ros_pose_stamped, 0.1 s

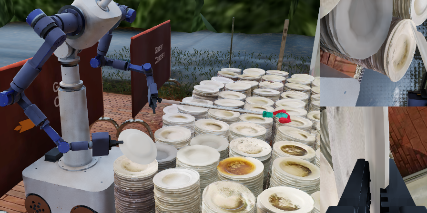R 252 -219 613, 84 55 -3, 26 -35 90, 4. L 272 238 647, 40 -70 -59, 29 -51 81, 64. Camera 995 -1688 1411, -32 88 -34, 94 34 0
right_pose: {position: {x: 0.2523, y: -0.2193, z: 0.6131}, orientation: {x: 0.475, y: 0.538, z: 0.671, w: 0.185}}
right_gripper: {position: 0.0039}
left_pose: {position: {x: 0.2718, y: 0.2378, z: 0.6467}, orientation: {x: 0.861, y: 0.229, z: 0.116, w: 0.440}}
left_gripper: {position: 0.0641}

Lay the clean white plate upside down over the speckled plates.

right_pose: {position: {x: 0.2533, y: -0.2385, z: 0.6009}, orientation: {x: 0.388, y: 0.598, z: 0.647, w: 0.270}}
right_gripper: {position: 0.0000}
left_pose: {position: {x: 0.2719, y: 0.2379, z: 0.6467}, orientation: {x: 0.861, y: 0.229, z: 0.116, w: 0.440}}
left_gripper: {position: 0.0635}
